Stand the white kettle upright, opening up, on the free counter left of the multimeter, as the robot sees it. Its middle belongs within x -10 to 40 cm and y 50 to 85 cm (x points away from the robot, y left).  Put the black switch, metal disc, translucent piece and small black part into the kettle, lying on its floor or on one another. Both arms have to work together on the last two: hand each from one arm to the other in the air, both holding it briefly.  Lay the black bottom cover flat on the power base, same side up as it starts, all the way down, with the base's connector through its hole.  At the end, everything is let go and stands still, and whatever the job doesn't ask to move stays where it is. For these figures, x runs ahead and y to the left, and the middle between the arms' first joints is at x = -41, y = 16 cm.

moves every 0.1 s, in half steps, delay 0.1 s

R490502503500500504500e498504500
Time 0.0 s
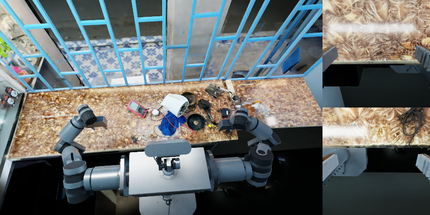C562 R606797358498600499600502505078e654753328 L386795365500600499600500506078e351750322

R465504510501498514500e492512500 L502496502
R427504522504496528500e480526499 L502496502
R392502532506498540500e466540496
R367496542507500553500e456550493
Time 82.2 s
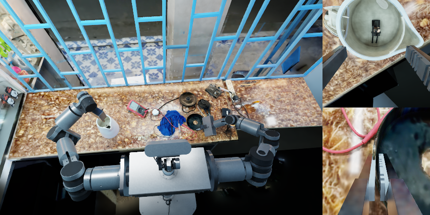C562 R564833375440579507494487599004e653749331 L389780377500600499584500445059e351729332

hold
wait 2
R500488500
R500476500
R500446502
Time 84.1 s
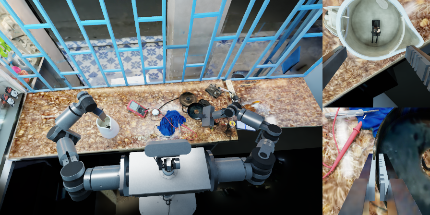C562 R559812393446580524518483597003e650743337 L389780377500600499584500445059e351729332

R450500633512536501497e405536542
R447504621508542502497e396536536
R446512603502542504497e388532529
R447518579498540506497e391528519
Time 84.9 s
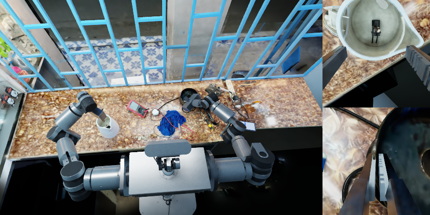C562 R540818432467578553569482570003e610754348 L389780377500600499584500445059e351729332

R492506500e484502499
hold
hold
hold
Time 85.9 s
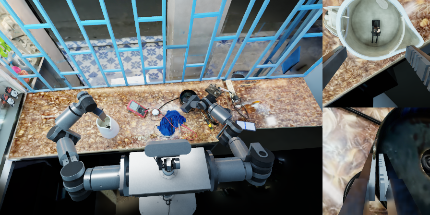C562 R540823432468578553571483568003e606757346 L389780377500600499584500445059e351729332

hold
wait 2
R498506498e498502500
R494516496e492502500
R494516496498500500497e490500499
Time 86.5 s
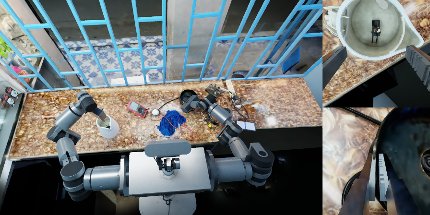C562 R540823433468578554572483568003e606757346 L389780377500600499584500445059e351729332

R496508496e494500500
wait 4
R500502500
R500504500
hold
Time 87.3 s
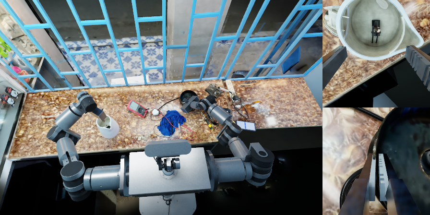C562 R540825432468578553572483567003e606758346 L389780377500600499584500445059e351729332

R500502500
R500504500
hold
R500504500
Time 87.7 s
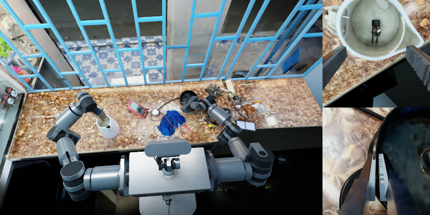C562 R540826432468578553572483567003e605758346 L389780377500600499584500445059e351729332

R500504500
R500504500
R500506502
R500504500
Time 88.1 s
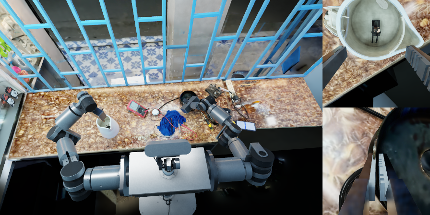C562 R540827432468578553572483567003e605758346 L389780377500600499584500445059e351729332

R500502500
R500504500
hold
R500504500
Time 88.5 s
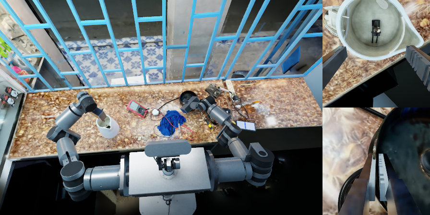C562 R540827433468578554572483567003e605758346 L389780377500600499584500445059e351729332

R500506500
R500500500
R500500500
hold
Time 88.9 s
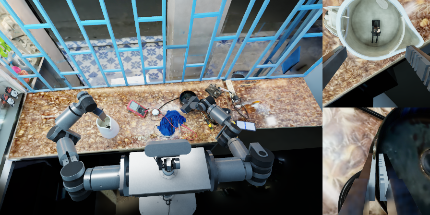C562 R539827433468578554572483567003e604758346 L389780377500600499584500445059e351729332

hold
R500502500500500500519
R500502500500500500519
R500500500500500500506
hold
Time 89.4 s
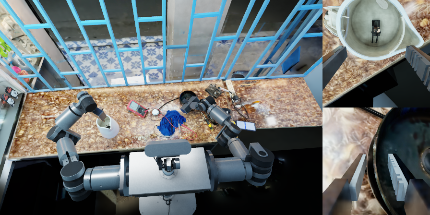C562 R540828433468578554572483567022e604758346 L389780377500600499584500445059e351729332

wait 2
R500488500
R500476500
R506452494500500500509
R509428489500500500509
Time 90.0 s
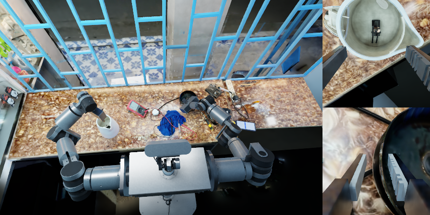C562 R538824431467578553572484568025e606757346 L389780377500600499584500445059e351729332

R513422487500500498533
R511418487500500498532
R511432489502500500511
R509446490e512498501
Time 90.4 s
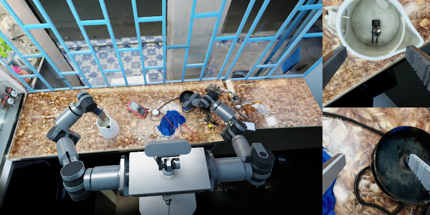C562 R540807428468578553571483568063e613753348 L389780377500600499584500445059e351729332

R504472496e500504498
R500494500
hold
hold
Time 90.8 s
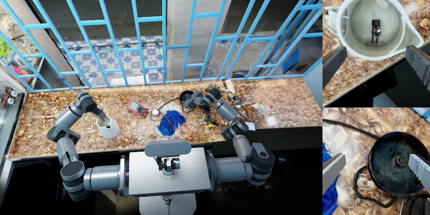C562 R542802428468578554572483567063e615753348 L389780377500600499584500445059e351729332

hold
hold
hold
hold
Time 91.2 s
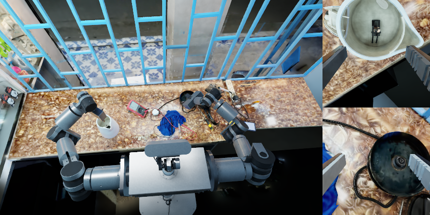C562 R542802428468578554572483567063e615753348 L389780377500600499584500445059e351729332

hold
hold
hold
hold
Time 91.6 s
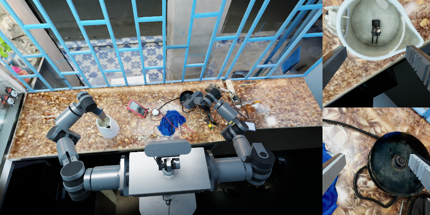C562 R542802428468578554572483567063e615753348 L389780377500600499584500445059e351729332

hold
hold
hold
hold
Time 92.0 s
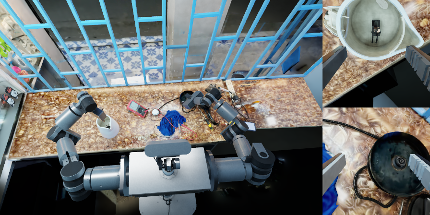C562 R542802428468578554572483567063e614753348 L389780377500600499584500445059e351729332

done
